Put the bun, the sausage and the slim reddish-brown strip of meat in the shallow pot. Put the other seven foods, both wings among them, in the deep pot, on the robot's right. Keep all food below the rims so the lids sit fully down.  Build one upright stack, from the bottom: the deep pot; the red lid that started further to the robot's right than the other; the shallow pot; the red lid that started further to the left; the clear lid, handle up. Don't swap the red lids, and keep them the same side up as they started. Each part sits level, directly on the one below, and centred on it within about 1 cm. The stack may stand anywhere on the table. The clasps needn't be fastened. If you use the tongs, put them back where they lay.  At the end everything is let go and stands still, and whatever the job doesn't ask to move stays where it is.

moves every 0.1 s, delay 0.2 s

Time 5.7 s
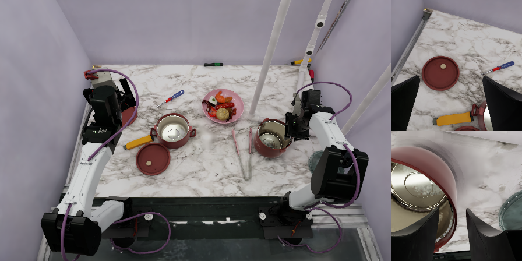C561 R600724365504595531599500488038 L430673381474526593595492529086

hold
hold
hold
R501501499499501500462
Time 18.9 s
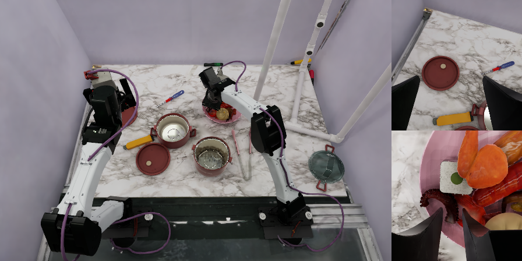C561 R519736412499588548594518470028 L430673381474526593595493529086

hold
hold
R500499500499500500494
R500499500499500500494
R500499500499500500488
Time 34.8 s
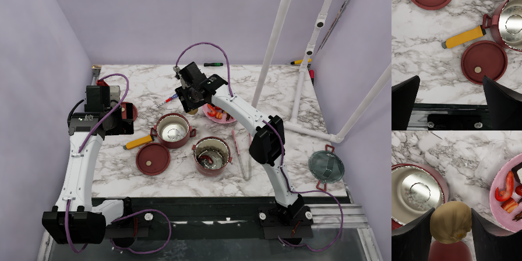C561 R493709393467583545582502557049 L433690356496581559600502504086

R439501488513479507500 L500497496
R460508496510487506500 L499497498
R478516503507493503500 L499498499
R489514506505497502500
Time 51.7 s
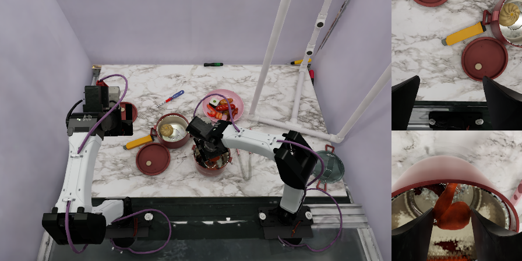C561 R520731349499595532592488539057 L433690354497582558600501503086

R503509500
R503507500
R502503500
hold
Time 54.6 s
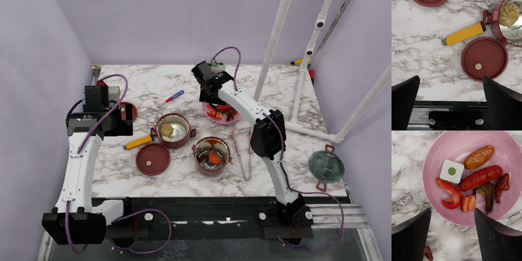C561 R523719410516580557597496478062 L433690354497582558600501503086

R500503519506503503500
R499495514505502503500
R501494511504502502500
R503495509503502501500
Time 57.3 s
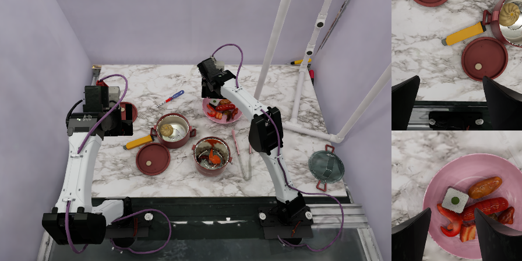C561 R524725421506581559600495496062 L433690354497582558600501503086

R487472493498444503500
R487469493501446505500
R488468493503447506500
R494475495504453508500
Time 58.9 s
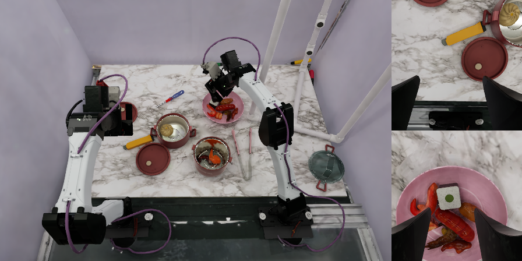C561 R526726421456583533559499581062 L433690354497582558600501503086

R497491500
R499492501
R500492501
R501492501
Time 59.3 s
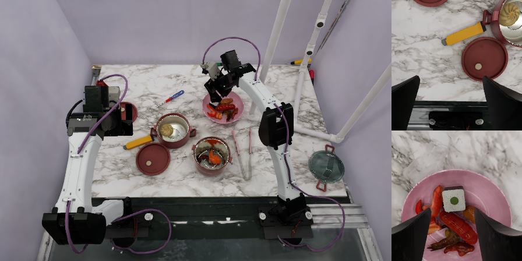C561 R524725420452582531557502582062 L433690354497582558600501503086

R501493501
R501493501
R501494501
R501496500
hold
R501502499
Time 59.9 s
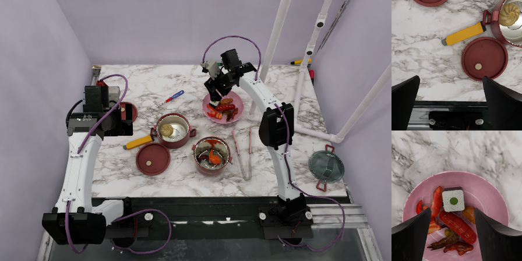C561 R524723421451581533557501582062 L433690354497582558600501503086

R501504499
R501504499
R501504499
R501504499
R501504499
R501504499
R501503499
R496511500
R492519501
R489526502499502499494
R486533504499502500494
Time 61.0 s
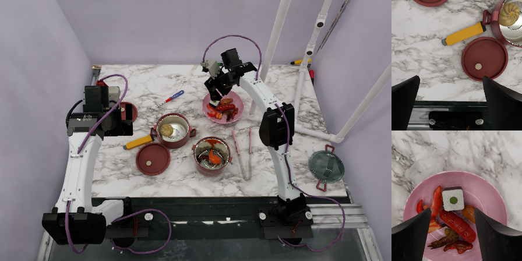C561 R524723421451581533557501582062 L433690354497582558600501503086

R488538505
R491541506498502500500
R495544506497503500500
R498546504495503499500
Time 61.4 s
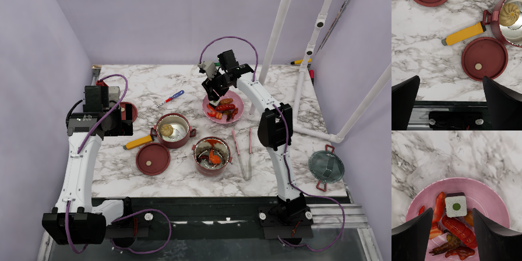C561 R521724421451580535556498583056 L433690354497582558600501503086

R499542502495503499500
R499536501495503499500
R499530501496502500500
R499528501496502500500
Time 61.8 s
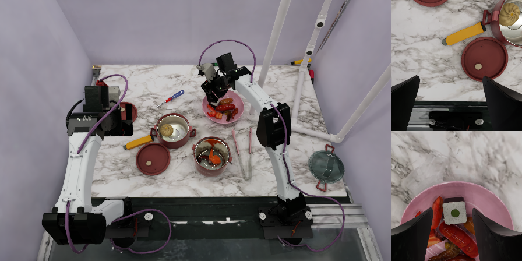C561 R520728422452580535557499582056 L433690354497582558600501503086

R499528500496502500500
R499528500496502500500
R499527499496502500500
R500520499496501500500
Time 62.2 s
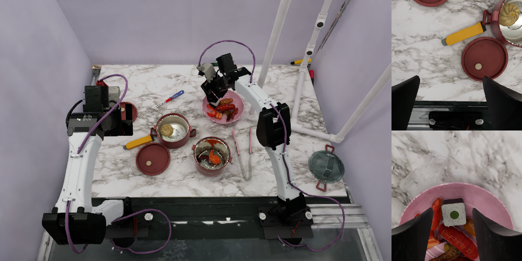C561 R520730423452580535557499582056 L433690354497582558600501503086

R500508500
R499498501
R500496501
R500496501
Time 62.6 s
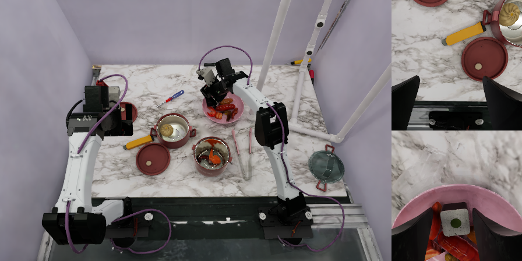C561 R520737422453582532559502581056 L433690354497582558600501503086

R500496501
R499496500
R499496500
R499496500
R499496500
R499497499
R499499498
hold
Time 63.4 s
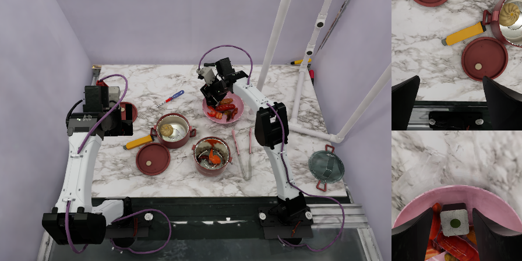C561 R520736423452582533559501581056 L433690354497582558600501503086

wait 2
R501500499500500499494
R501500499500500499494
R501500500500500499488
R501500500500500499488
R501499500500500500488
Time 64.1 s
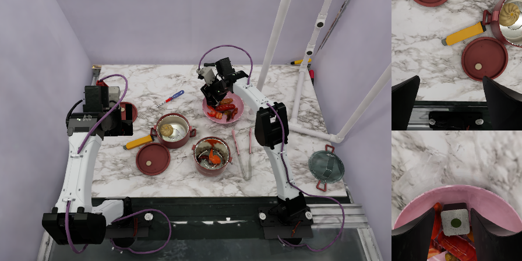C561 R520736422452582533558502581051 L433690354497582558600501503086

R500499501501500500488
R500499501501500500488
R500499501501500500488
R501499501501500500494
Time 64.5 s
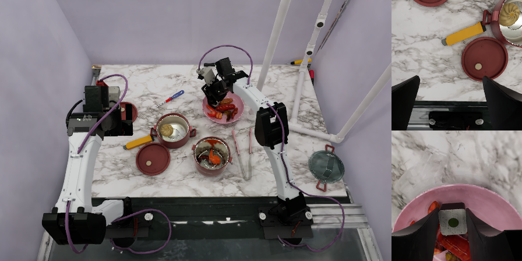C561 R520736422452582532558502581038 L433690354497582558600501503086

R500499501501500500494
R500499501501500500494
R500499501501500500504
hold
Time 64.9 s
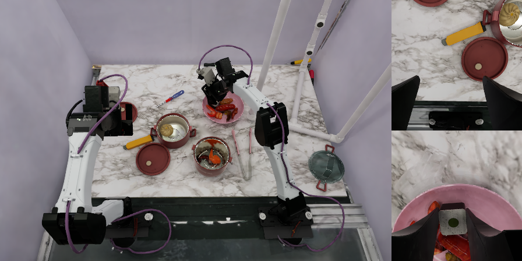C561 R520736422452582532558502581038 L433690354497582558600501503086

hold
R500489502503500501500
R499478503505500501500
R499461502506501502500
R499444501508502502500
R502436489504510498500
R504432476499518495500
R502438454494529492500
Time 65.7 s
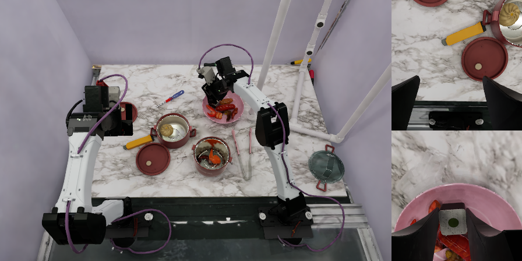C561 R520733422453581534559501581038 L433690354497582558600501503086

R501447435489536490500
R502460418486540490500
R505471410484543490500
R511482407483544491500
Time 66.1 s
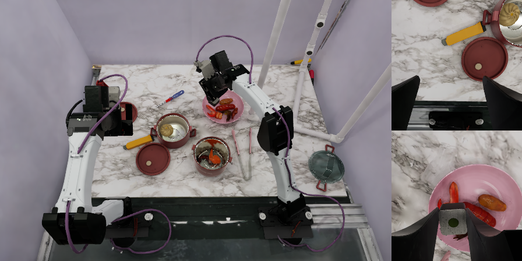C561 R518716411466585540574498567038 L433690354497582558600501503086

R513486408484546492500
R515488409485545494500
R514487409487545495500
R513487413489543496500
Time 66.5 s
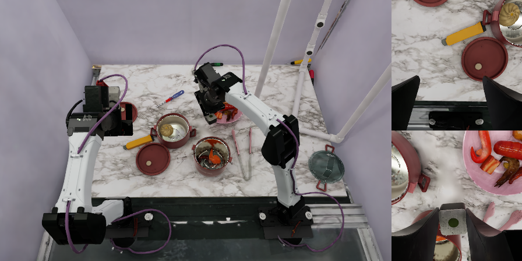C561 R515710386483592535590500543038 L433690354497582558600501503086

R512488417490541496500
R510494429492534497500
R510501439493529497500
R514510459495520496500
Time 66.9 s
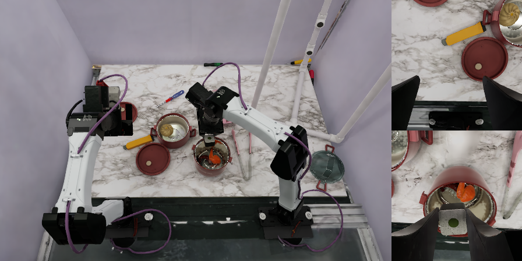C561 R514707357496596526600502507038 L433690354497582558600501503086

R517516475497514494500
R516512489499509495500
R510505497501506496500
R506498502502504498500
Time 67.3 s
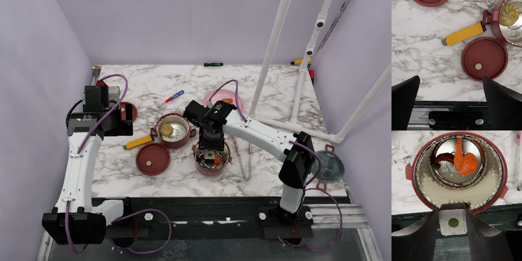C561 R516710343503598520600499491038 L433690354497582558600501503086

R506495503503504499500
R507495502502503498500
R507495502502503498500
R507496501502502498500
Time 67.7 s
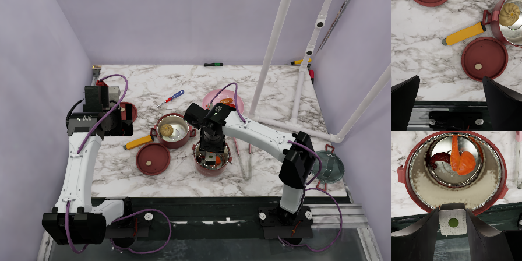C561 R517712342504598519599499489038 L433690354497582558600501503086

R507496501502502498500
R506497499
R505499499
R504501498
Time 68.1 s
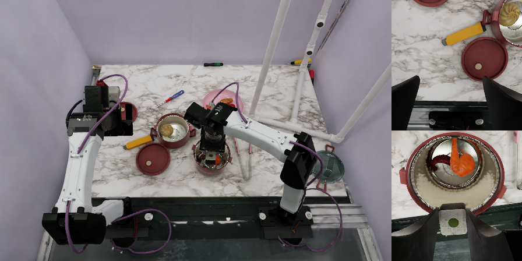C561 R517710343504598521599499487038 L433690354497582558600501503086

R502502499
R501502499
R500502499
R500502499
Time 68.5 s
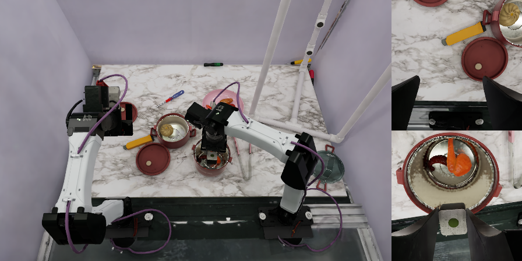C561 R518710343505597522599498486038 L433690354497582558600501503086

R500502499
R500502500
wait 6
R498512500
R496524501
R493537504501500502500
R487543509503500504500
R484544511503500506500
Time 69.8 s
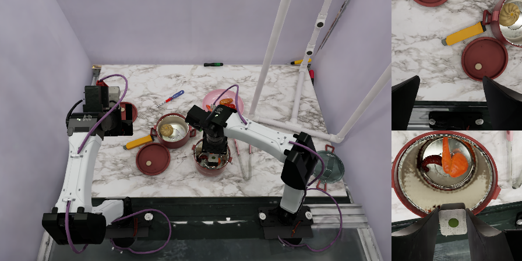C561 R520714342508598520599495486038 L433690354497582558600501503086

R484543511504500506500
R489538507502500503500
R492532503500499501500
R492519504
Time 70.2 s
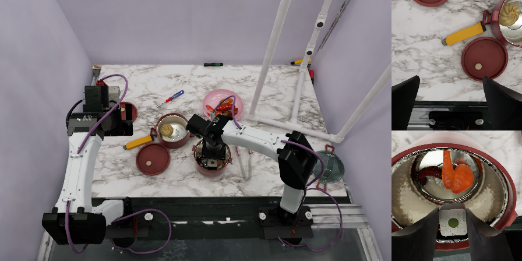C561 R520725342507598521599496486038 L433690354497582558600501503086

R493512504
R494507503500500502514
R495506502500500501511
R496506502500499501509
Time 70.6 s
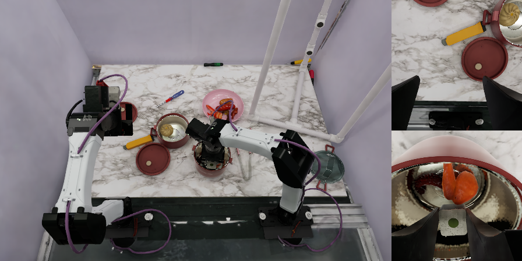C561 R519732342507598521599496486038 L433690354497582558600501503086

R496506501
R497506501
R498505500
R498503500
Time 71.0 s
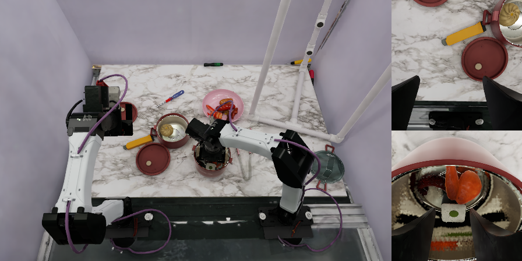C561 R518732342506597522599497486049 L433690354497582558600501503086

hold
hold
hold
hold
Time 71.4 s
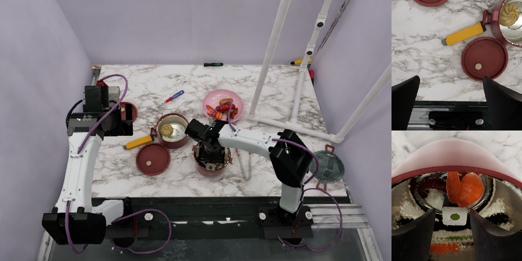C561 R518734343506597521599497486049 L433690354497582558600501503086

R500486498
R501474497499500499500
R504455498
R507439500499501498500
R508436504501500499500
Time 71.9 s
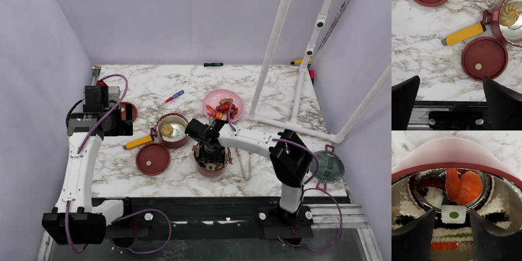C561 R518732343506598521599496486049 L433690354497582558600501503086

R509438507502498500500
R510452525508495504500
R511464543512493508500
R516476564518492512507
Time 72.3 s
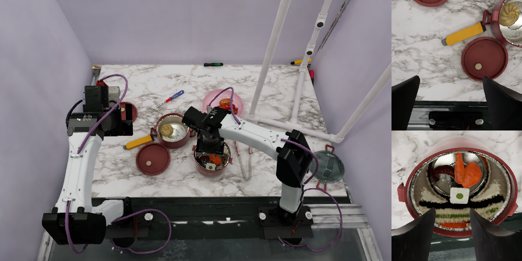C561 R516717345504597522599498488049 L433690354497582558600501503086

R515481581524491516507
R516487587527491517507
R515490589529491518500
R512493588529492518500
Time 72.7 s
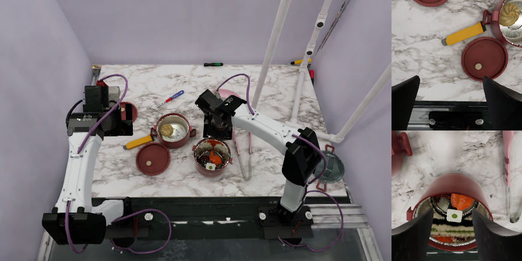C561 R523714362496594533599507492055 L433690354497582558600501503086

R511493586529493518500
R508496576525495516500
R505502566522496513500
R499512544514497508500
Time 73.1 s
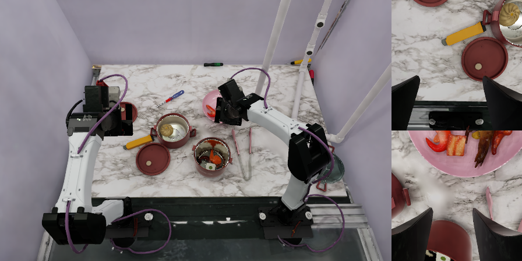C561 R531720382485587547598518497056 L433690354497582558600501503086

R495522525507498504500
R492513514505498503500
R493501511505499503500
R493492510506499503500
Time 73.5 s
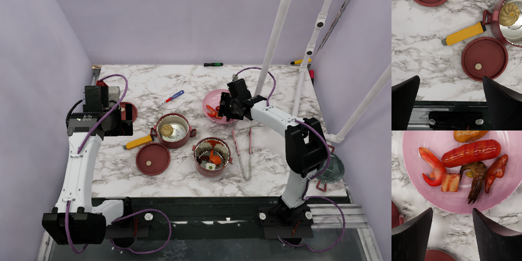C561 R534727396479580556597525500056 L433690354497582558600501503086

R494489510506499503500
R495490508505499503500
R495491508505499503500
R496492507504500502500
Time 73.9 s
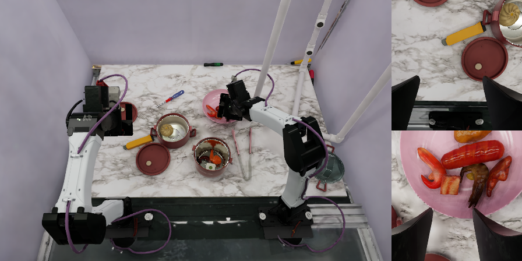C561 R534728396478580557597526501056 L433690354497582558600501503086

R497493505503500502500
R498495502
R499496501
R499497500
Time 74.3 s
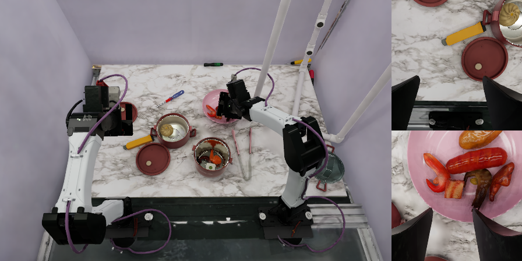C561 R533727398477577559596527502057 L433690354497582558600501503086

R500498500
R500498500
R500498500
R500498499
R500498499
R500498500
R501498500
R500498500
R500498499
hold
R496505501500500498494
R492512502501500496494
R490519505501500494490
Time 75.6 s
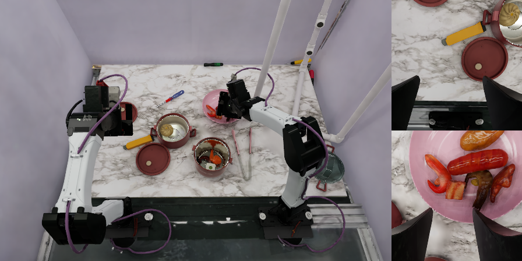C561 R533727398476577559596528503056 L433690354497582558600501503086

R489525508502500493494
R491530511501501494500
R495529513501501496500
R499523513501502497500
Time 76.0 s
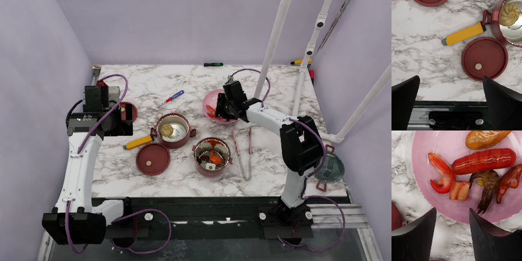C561 R530729398477577560597526504046 L433690354497582558600501503086

R499519513501502497500
R501515511501502497500
R501514509500502497500
R501510509
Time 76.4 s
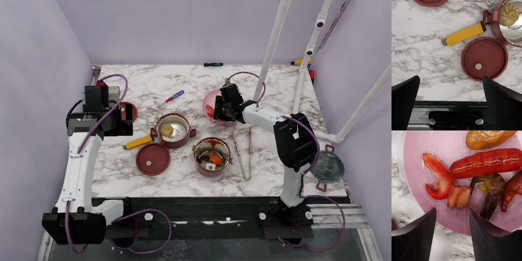C561 R529734399478578559597524504046 L433690354497582558600501503086

R501508509
R501508509
R501508508
R501507507
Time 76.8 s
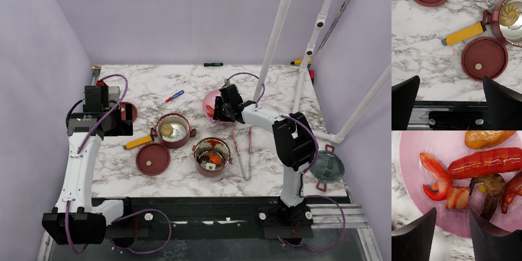C561 R529736399479578559597524504046 L433690354497582558600501503086

R501504504
R501500503
R500498501
hold
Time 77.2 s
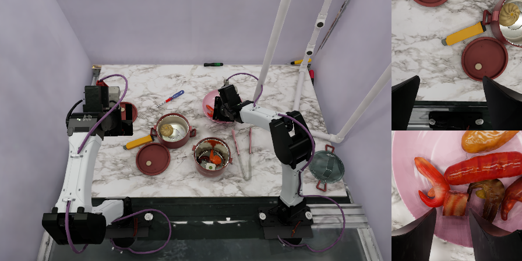C561 R529738401481578559597522502046 L433690354497582558600501503086

hold
hold
R500500499500499500494
R500500499500499500494
R500500499500499500488
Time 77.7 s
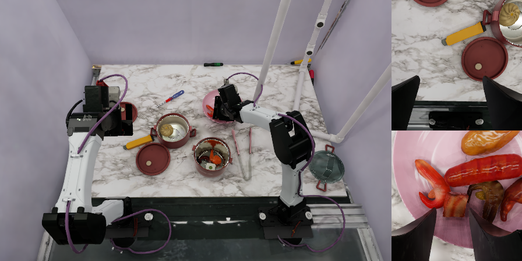C561 R529738402481578560598522502045 L433690354497582558600501503086

R500500499500499500488
R500500499500499500488
R500500499500499500488
R500500499500500500488
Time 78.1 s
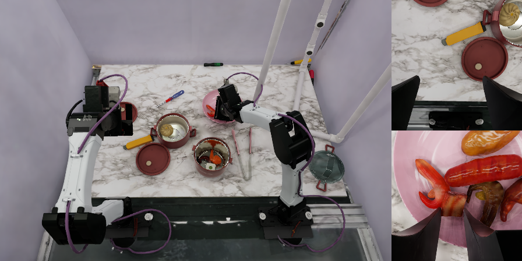C561 R529737402481578560598522502032 L433690354497582558600501503086

R499500499500500501494
R500500499500500501494
R500500499500500501494
R500501498500500500504
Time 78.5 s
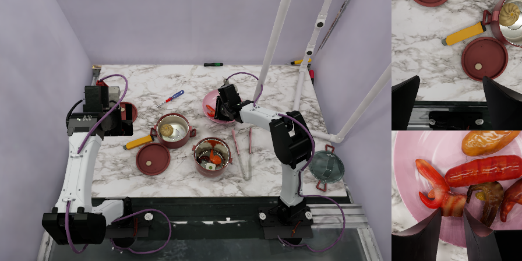C561 R529737402481578560598522503031 L433690354497582558600501503086

R500501497
R500501497
R501501498
hold
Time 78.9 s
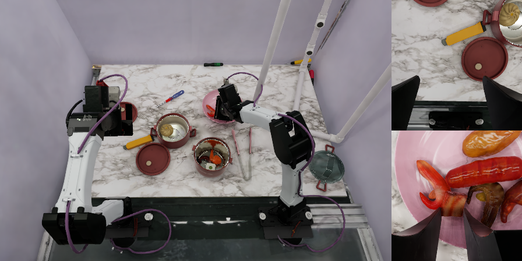C561 R529737402481577561598522503031 L433690354497582558600501503086

hold
hold
hold
R501500498
R501500498
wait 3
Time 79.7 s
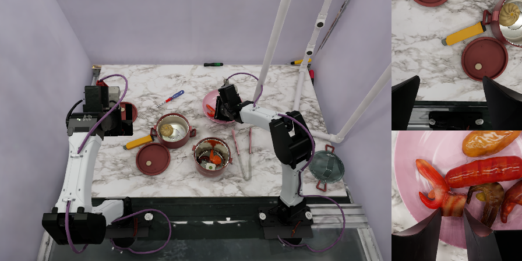C561 R529738402481577561597522503031 L433690354497582558600501503086

R499489499501500501500
R498478500503499503500
R495461498504497503500
R492446497506495504500
R487447482502482501500
R481451469498470498500
R476460457496460495500
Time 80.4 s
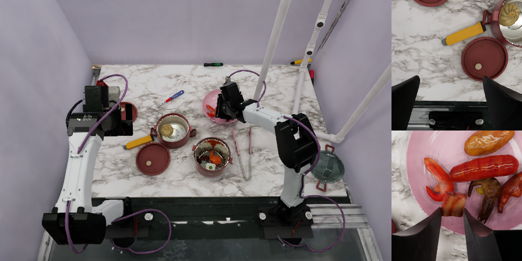C561 R529732401480576562597523504031 L433690354497582558600501503086

R475468448496454493500
R476474442496451492500
R477476440497450493500
R477476441499450494500
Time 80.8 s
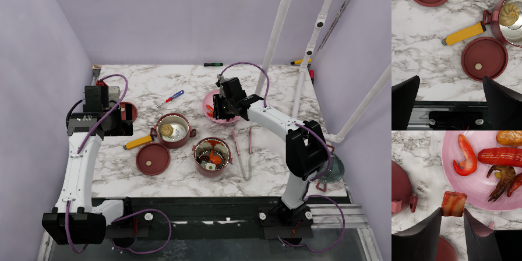C561 R524719389464579550592520535031 L433690354497582558600501503086

R478476441500450494500
R479477440502451495500
R480477440502451496500
R481479440503452497500
